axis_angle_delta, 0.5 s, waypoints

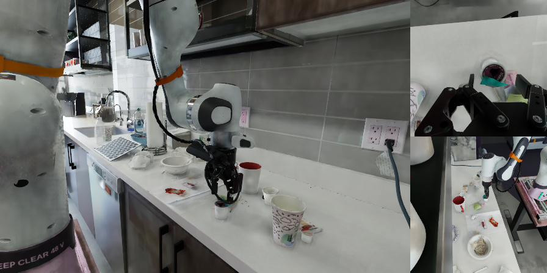R 460 13 71, 0 0 -100, 4 100 0, 70. Camera 15 -427 396, 63 75 -21, 77 -64 3

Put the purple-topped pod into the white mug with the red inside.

position: 0.3 0.0 -3.1; rotation: 0.13 0.98 -0.17 0.2; gripper: 7.0
